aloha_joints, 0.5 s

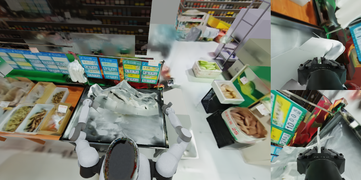R joints -10 54 -49 43 126 -18 -17, 787 -258 130, 80 49 -36, -3 -56 -83, 10. L joints 24 -47 0 -45 -121 4 -30, 769 576 125, 75 25 -61, 66 -21 72, 13. Camera -54 -49 1323, 63 4 -77, 7 -100 1
[0.423, -0.828, 0.004, -0.781, -2.112, 0.072, -0.529, 0.12, -0.168, 0.937, -0.854, 0.745, 2.205, -0.316, -0.305, 0.10]

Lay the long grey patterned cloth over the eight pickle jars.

[0.425, -0.853, 0.017, -0.718, -2.102, 0.079, -0.481, 0.00, -0.185, 0.974, -0.862, 0.672, 2.191, -0.319, -0.355, 0.00]
